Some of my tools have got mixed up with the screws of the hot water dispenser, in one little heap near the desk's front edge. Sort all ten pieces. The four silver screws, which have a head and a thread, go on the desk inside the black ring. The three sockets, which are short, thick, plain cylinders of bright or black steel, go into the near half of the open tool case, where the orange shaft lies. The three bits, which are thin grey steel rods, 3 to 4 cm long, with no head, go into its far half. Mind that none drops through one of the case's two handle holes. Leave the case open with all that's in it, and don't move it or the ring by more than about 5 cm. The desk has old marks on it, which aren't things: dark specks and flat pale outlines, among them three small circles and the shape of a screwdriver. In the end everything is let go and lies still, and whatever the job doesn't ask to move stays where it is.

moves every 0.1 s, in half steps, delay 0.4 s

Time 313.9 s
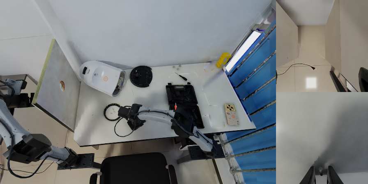C559 R496736324502600499583499556015 L356665336499588547600497507098

R502500500500500500495
R502500500500500500495
hold
hold
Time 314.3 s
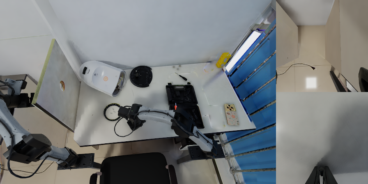C559 R496736324502600499583499556006 L356665336499588547600497507098

R502478500
R502458500500500500508
R496424501502500502500
R491392502502500509500
R453390522510500522500
R428400535514500533500
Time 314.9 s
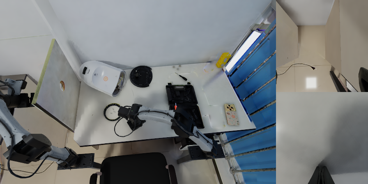C559 R496736324502600499583499556004 L356665336499588547600497507098

R393426551519500548500
R372464562523500553500
R360496571524500557500
R346500581527500564500
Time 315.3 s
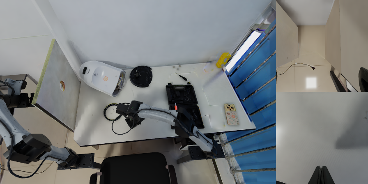C559 R490723326493600503583504556004 L356665336499588547600497507098

R344488583528500566500
R344476581528500568500
R367488569524500557500
R387502558521500549500
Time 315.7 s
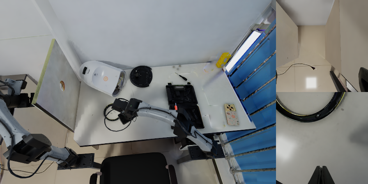C559 R473723333471595511580518557004 L356665336499588547600497507098

R423512542515500537500
R445514532513500531500
R463506526510502524500
R469500523508502522500
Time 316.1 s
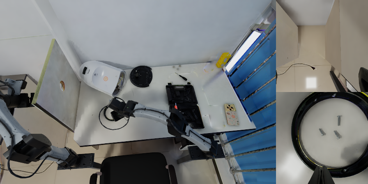C559 R456730341451585519575530560004 L356665336499588547600497507098

R472486521509502518500
R481488517506502513500
R487488514504502509500
R489488514504502509500
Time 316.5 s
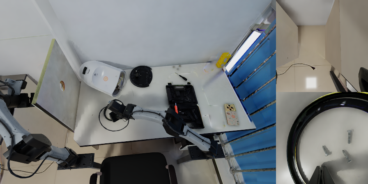C559 R451735343444580522572534561004 L356665336499588547600497507098

R490488512503502507500
R492488513503502507500
R494488511503502505500
R494488511503500505500
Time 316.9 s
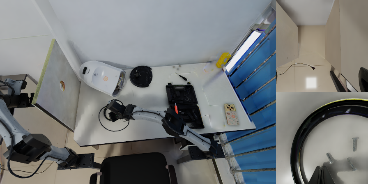C559 R450735344442578523571535561004 L356665336499588547600497507098

R494490509
R493490507
R493492503
R494492501
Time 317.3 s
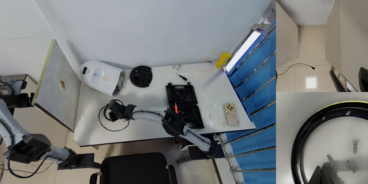C559 R450735344441577523571536561004 L356665336499588547600497507098

R494492501
R496494499
R498496500
hold
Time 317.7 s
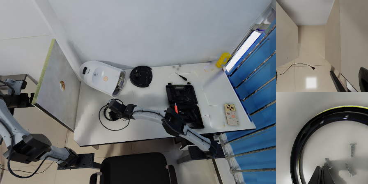C559 R450735345441577524571536561004 L356665336499588547600497507098

hold
R500500498500500500514
R500498498500500500509
R500478498
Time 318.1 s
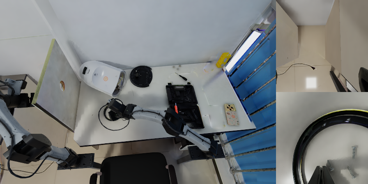C559 R449734345440576524570536562004 L356665336499588547600497507098

R500456498
R502422498
R505398497
R522390490
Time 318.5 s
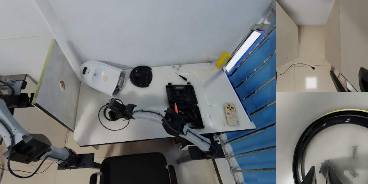C559 R449734345440576524570536562014 L356665336499588547600497507098

R540392481497500495500
R560412475496500491500
R566404472495500493500
R558400474
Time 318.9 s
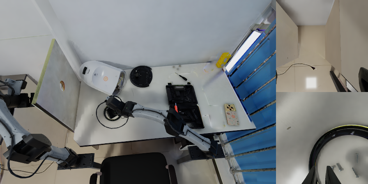C559 R446720346436573525568538562013 L356665336499588547600497507098

R549408479
R538438483
R529464487
R522478490
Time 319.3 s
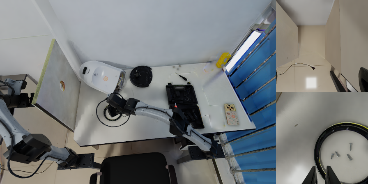C559 R453711344440576524570536562013 L356665336499588547600497507098

R520480492
R518478491
R518478491
R514474492
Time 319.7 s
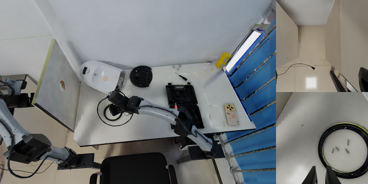C559 R455706343439576524570536562013 L356665336499588547600497507098

R509472496
R502476498
R500490498
hold
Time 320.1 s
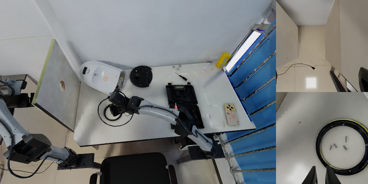C559 R457706342441577524571535561013 L356665336499588547600497507098

R500506500
R500506502
R500506502
R498506502
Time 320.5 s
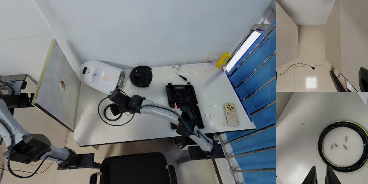C559 R458702342440576524570536562013 L356665336499588547600497507098

R498506500
R500504502
R500504502
R500504500
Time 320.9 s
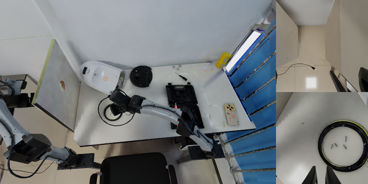C559 R458702342440576524570536562013 L356665336499588547600497507098

R500506502
R500504502
R498504500
R498504500
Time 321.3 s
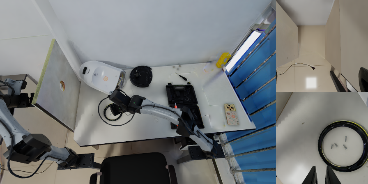C559 R458702342440576524570536561013 L356665336499588547600497507098

R498504500
R498504500
R498504500
R498504500
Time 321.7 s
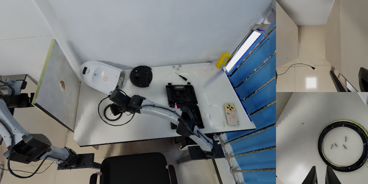C559 R458702342440576524570536561013 L356665336499588547600497507098

R498504500
R498504500
done
